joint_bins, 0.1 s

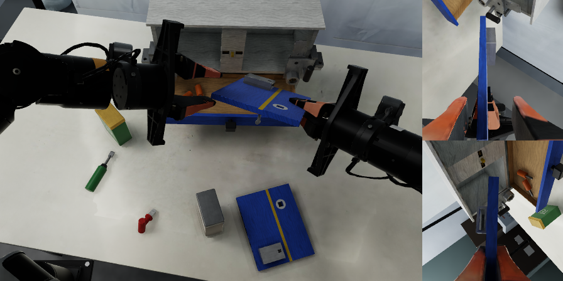R joints 7 68 -46 75 36 35, 303 -99 299, 61 70 -37, -62 12 -78, 8. L joints -28 71 -69 -45 49 -64, 283 40 343, 46 -76 -46, 60 -12 79, 36. Camera 6 -3 704, 47 6 -88, 14 -99 1

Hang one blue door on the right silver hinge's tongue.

128 128 128 128 128 128 0 128 128 128 128 128 128 91
